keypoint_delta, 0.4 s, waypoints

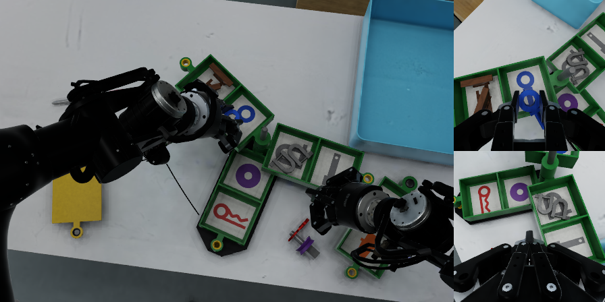R 156 909 158, -41 86 30, 59 0 81, 0. L 9 876 295, 42 86 27, 50 3 -87, 30. Camera 1019, 0 97 25, 100 0 0

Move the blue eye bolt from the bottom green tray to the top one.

R500500500 L518522517489497529519498478
